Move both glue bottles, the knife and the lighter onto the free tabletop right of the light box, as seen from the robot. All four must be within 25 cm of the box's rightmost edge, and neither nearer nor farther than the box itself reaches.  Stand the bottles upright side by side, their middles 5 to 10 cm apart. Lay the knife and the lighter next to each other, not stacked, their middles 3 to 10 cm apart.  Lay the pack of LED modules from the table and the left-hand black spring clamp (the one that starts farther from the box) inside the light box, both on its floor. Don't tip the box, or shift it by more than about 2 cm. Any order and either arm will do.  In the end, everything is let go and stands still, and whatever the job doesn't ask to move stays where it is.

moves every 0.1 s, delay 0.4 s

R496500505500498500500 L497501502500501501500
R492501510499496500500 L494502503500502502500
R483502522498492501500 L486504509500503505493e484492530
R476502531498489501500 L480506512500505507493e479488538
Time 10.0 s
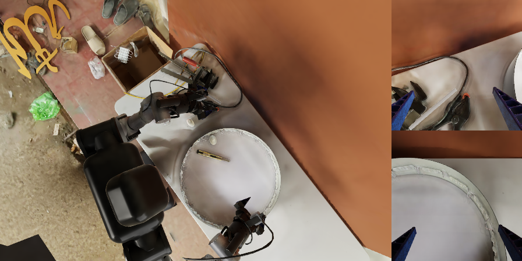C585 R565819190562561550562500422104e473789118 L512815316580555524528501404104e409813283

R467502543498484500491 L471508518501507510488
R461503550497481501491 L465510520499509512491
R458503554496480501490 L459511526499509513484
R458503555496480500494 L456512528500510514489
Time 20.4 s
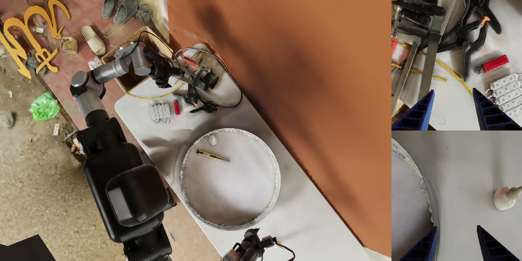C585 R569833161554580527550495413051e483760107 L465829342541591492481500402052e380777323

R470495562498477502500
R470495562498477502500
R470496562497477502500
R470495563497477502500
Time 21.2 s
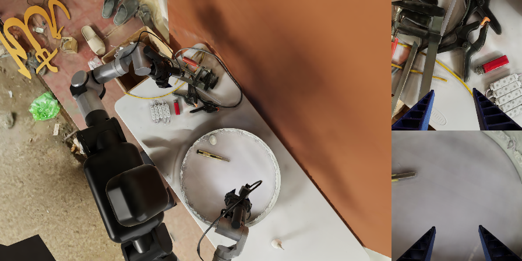C585 R545830212523586546593494464055e501769125 L466828342542590492481500402052e380777323

R473496558496478501500 L501517492500503501500
R472496557496479502500 L502525489500504500500
R476496550497482502500 L502529486500504500493
R480497543497485501500 L501530486500504500493
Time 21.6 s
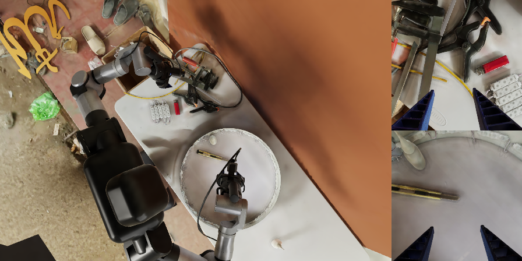C585 R532828237505588547600496497060e512774146 L466830341542591491480500402052e380778322

R485498532498488501500 L501525488500504500494
R487499526498490501500e497499532 L501520490500503500500
R493500516498494501505e497500523 L501513494
R494499512499496500505 L500508496
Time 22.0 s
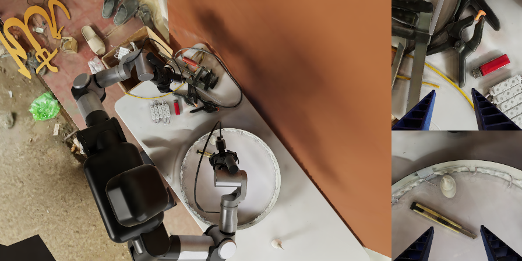C585 R522827258491590543597498524060e517774168 L467841336541591489475500403045e380782319

R499499505 L500503499
R499500502
hold
hold
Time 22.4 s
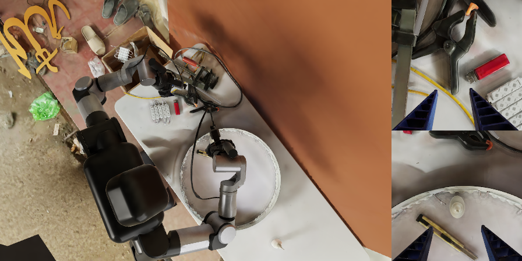C585 R518826266486591540594500534064e517773179 L467847333541591488472500404043e380785317

hold
R500507500 L502503500
R500512500 L503507500
R498527502 L507514500
R498539503500501501500 L511519500499499500500
R496547502 L512522499
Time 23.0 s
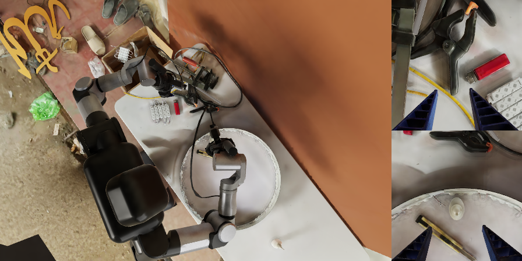C585 R518827267486591539594499535064e516773180 L467848333541591488472500404043e380786317

R497547504 L512523498
R496539505 L510520498
R497531506 L509516498
R498520505 L507509499
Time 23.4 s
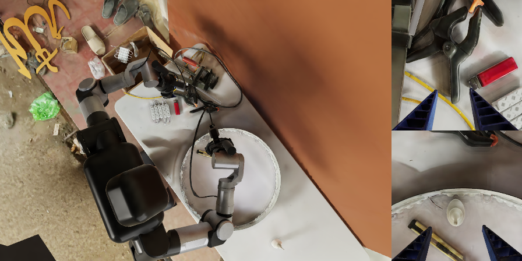C585 R518840268486591540594499535064e513778181 L470855333541591488473499404043e383788316

R498513503 L505505499
R499505502500501500460 L503502500501500500460
R499502501500501500460 L501501500501500500460
R499500500501500500460 L502499499500500500472
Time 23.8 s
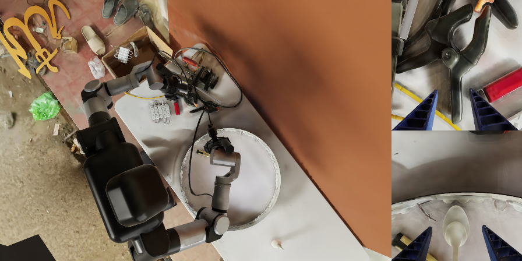C585 R517853271486591539594500535064e510783183 L473862332540591488473499404043e387791315

R499500500501500500467 L502499500500500500485
R500500500500500500468 L501499501500500500485
R501500500500500500468 L501499501500500499485
hold
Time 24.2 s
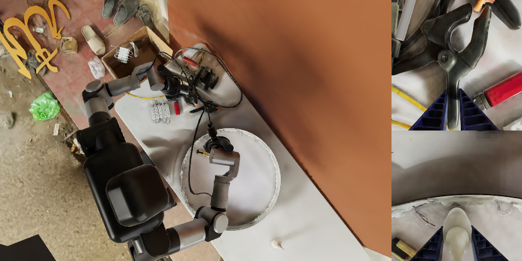C585 R516855271486591540594500534033e509784183 L474863332540591489473500404016e387792315

L502499500
L502499500
L501499500
hold
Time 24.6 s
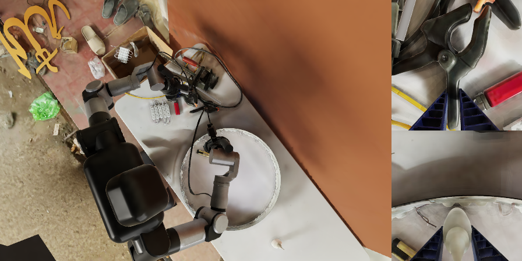C585 R516855271486591540594499534033e509784183 L474863332540591488473500404016e387792315

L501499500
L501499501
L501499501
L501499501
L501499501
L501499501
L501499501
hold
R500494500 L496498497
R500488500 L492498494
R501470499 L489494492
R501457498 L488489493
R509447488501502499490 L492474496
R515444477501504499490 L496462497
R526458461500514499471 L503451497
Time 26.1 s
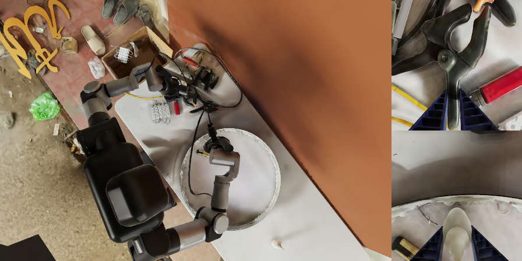C585 R516850270485591539594501534033e511781181 L471862331541590489473500404016e384791314

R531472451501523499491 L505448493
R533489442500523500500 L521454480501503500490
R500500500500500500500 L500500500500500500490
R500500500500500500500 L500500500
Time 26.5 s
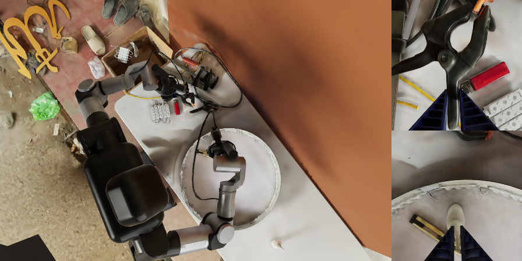C585 R523829261490591541597500523000e516776174 L469847329541591488474499403016e382787316

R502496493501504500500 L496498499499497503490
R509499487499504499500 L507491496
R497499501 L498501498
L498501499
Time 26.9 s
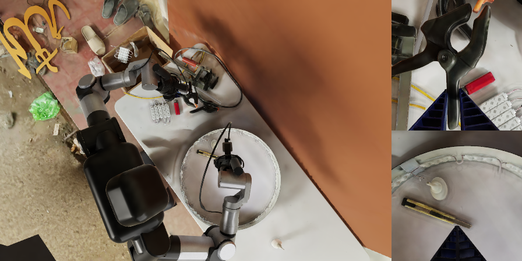C585 R529827251496591542600500509000e517774163 L473839327541590488473500404016e384784320

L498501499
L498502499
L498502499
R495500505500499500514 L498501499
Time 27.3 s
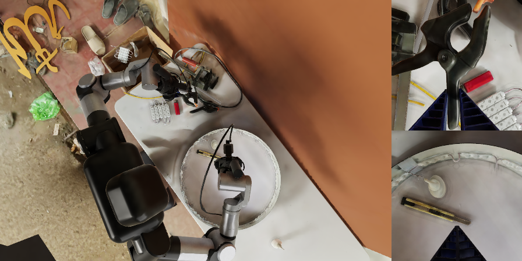C585 R530827249498591542600499505000e517774162 L473837327541590489474500403016e384784320

R492500508501498500510 L498501499
R485499516501496500535 L498502499
R479499523500494500528 L498502499
R478499523500494500536 L498501499
R483499519500495500522 L498501499
R489500513500497500518 L498502499
R493500508500498499509 L498502499
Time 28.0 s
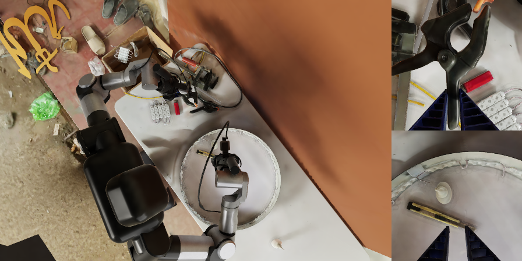C585 R524826255495590542599500511035e517775166 L473837327541590489474500403016e384784320

R498500503500500499505 L498501499
L498501499
L498502499
L498502499
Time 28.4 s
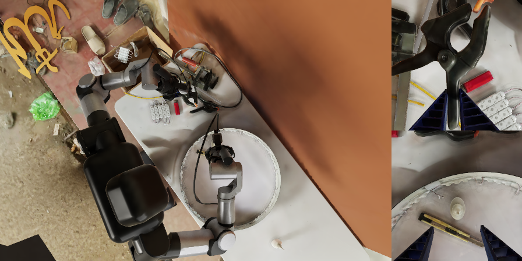C585 R519826261493590542599500516063e516775172 L473837327541590489474500403016e384784320

L498501499
L498501499
L498502499
L498502499
L498501499
L498501499
L498502499
L498502499
L498501499
R500506500 L498501499
R500512501 L498502499
R499528501 L498502499
R499540502 L498501499
R497547502 L498501499
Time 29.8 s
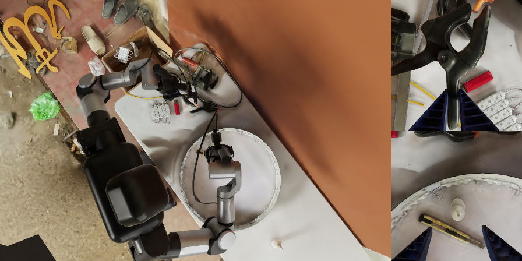C585 R519826261494590542599499515064e516775172 L473837327541590489474500403016e384784320

R498548504 L498502499
R498540505 L498502499
R498532505 L498501499
R498521505 L498501499
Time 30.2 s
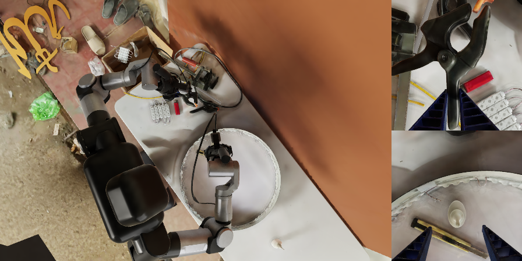C585 R519840263495590543599498516064e513781173 L473837327541590489474500403016e384784320

R499515502 L498502499
R500507501499499501460 L498502499
R500503499499499501460 L498501499
R500500499500500500460 L498501499
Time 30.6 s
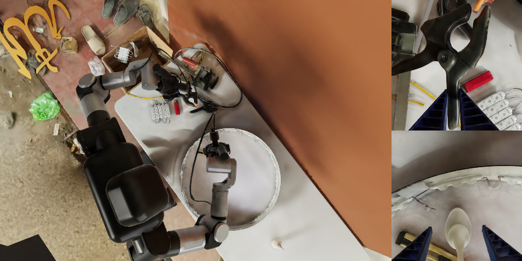C585 R518853265494590542599499516064e510785175 L473837327541590489474500403016e384784320

R500500499500500500468 L498502499
R500501499500500500468 L498502499
R501501499500500500468 L498501499
L498501499
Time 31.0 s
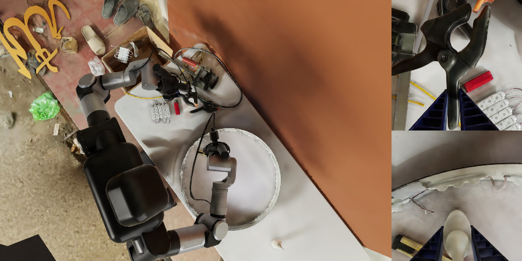C585 R518854266493591542599500517033e509786176 L473837327541590489474500403016e384784320

L498502499
L498502499
L498501499
L498501499
L498502499
L498502499
L498501499
L498501499
L498502499
L498502499
L498501499
L498501499
R500494500 L501502496
R500487499 L505502493500501501490
R503469497 L513501485500503501490
R505455494 L519500479500504501490
R515448481501504499490 L528500470500505500490
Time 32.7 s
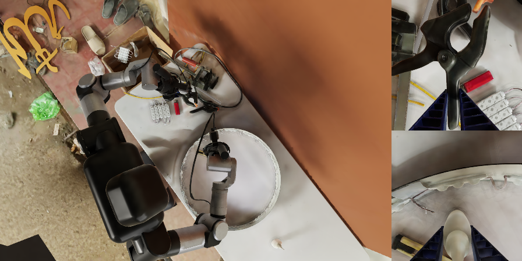C585 R518854265493591542599500517033e510785175 L473837327541590489474500403016e385784321

R522447468501508499490 L534501465500506500490
R531460456501516499490 L537501460500507500490
R534472449501522499490 L539500459500506501490
R536488441499522500490 L540500458500507501490
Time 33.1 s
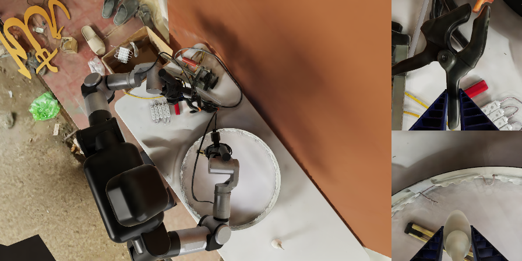C585 R520839261493591542599501514033e513780170 L481837319540591488471500404016e393786322

R536494441500520500490 L541500459500507500490
R537499439500520500490e485497454 L540501460500506501490
R537499440500520499490e483497458 L539501460500506501490
R537499441500520500490 L539500460500507501490e548495488
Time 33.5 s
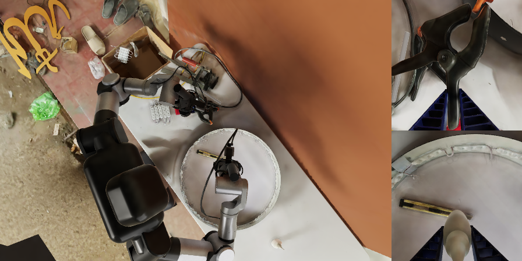C585 R534827240506591542599500486033e514775153 L497837303539591484462500407016e411790321

R538499440500520500490 L539501460501507501490e548492486
R538500439500521500490 L541500461501506500490
R538500438500521500490 L540501460500506501490
R538500438500521500490 L540501461500506501490
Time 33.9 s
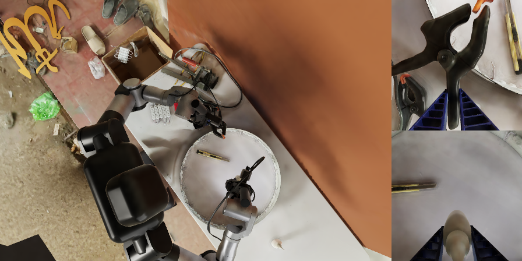C585 R547827217516591539592500462033e509772137 L512837288538591481456499410016e428792316

R538500438500521500490 L540502461501506500490
R537505440500522500490 L535510466501506500490
R538509439500523500490 L532518469501506501490
R534523444500522500490 L522530479501503502490
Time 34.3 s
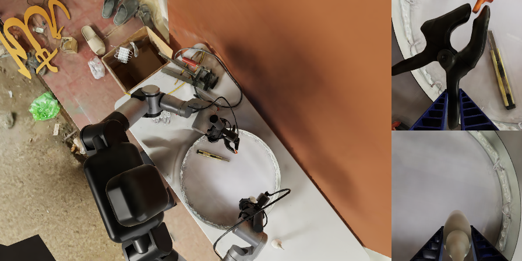C585 R563827192527591532577500437033e503768125 L529837271535591477448499415016e447789307

R531534448500521499490 L514537486
R520545464500511501490 L505540496
R512548477500503501490 L501536498
R506541489 L498530501
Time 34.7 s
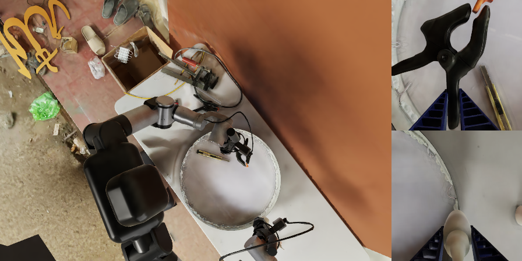C585 R580831164537590521551499414033e500767121 L545843255534590474440499420016e460785294

R503534494 L496526501e500500500
R502523499 L497517501e501497503
R500515500 L499510503
R501506501 L500504501
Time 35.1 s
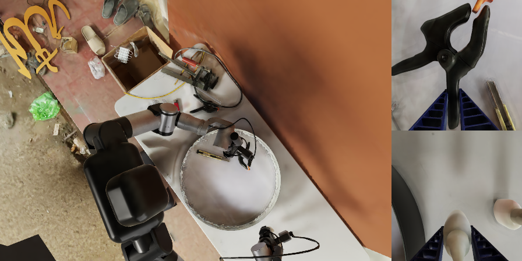C585 R586849153539591518542500409033e500772124 L547858254533591474441499419016e462786288

R500502502 L498502500
R500500501 L498502500
L498502500
L498502501
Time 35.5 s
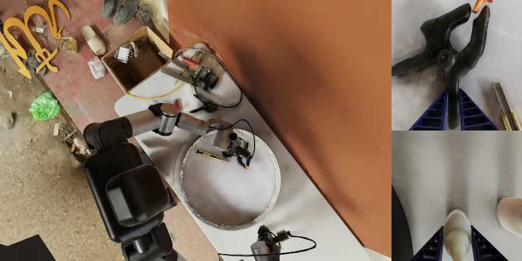C585 R587856153539591518542500409033e500776127 L547862254533591474441499419016e462786288

L498502501
L498502501
L498502501
L498502501
L498502500
L498502500
L498502501
L498501501
R500500501500500500522 L498501500500500500523
R500500501500500500522 L498501500500500500523
R497494499500500500518 L499496500500500500518
R493489496 L500491500
R483477493 L498479502
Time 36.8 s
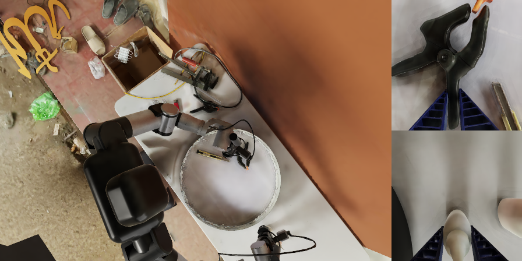C585 R587856153539590518542500409035e500776126 L546862254533591475441499420020e462786288

R474469494 L497470504e500489518
R462463506500502501500 L489461510e494489529
R453462517499504502500 L479458516
R453472536499506502500 L468465523504509502500
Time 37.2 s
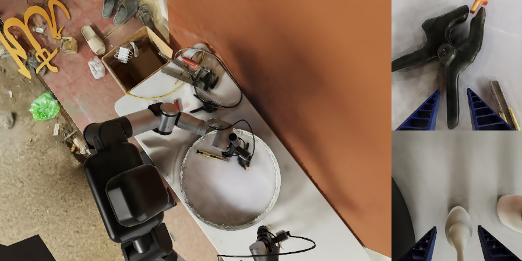C585 R583851152539591518541500409053e497773122 L545859255533591475441499419038e461785291

R456484548499510503500 L460474528508517505500
R458494557500510504500 L457483533508517505500
R463497561500509503500 L457488533507515503500
R464499562500509503496 L454496535507513504500
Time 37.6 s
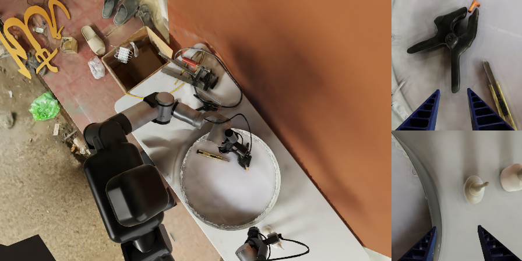C585 R569838156538591515535501406053e492766114 L539845260532592475439500421038e458782301

R464498563500509504500 L453499534506513504500
R464498562500509504500 L453499535506513504500
R465498561500509503500 L453499535506513504500
R464499560500509503500e524509558 L454499534506513504500
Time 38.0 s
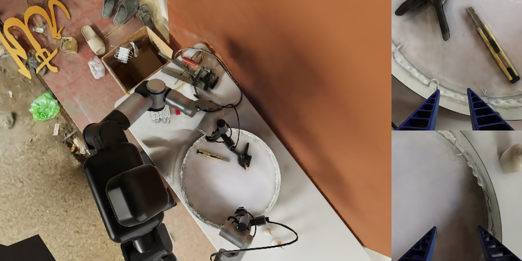C585 R550836182535594507515501401052e498773124 L518839276519596481421503439038e448778315

R464499560499509503500e526494558 L453499535506512504500
R465500558498509503495 L453500535507513504505
R465500558499510504495 L453502535507514504505
R467504556499511504495 L456506532508515505500
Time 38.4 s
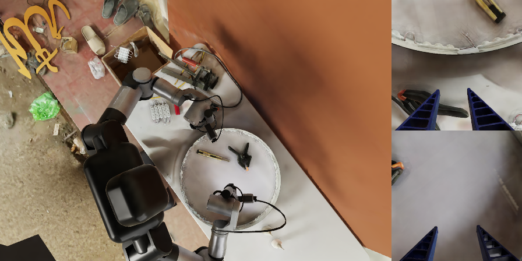C585 R535836207530595502499503400050e507781146 L499839291510599487410503456038e435773326

R469507555499512504500 L460509529508516505500
R474514547499510504500e494495552 L468514522504510503500e476483508
R479520540499508503500e492494543 L473517519501502501500e475485506
R490525524498505501500 L481518513
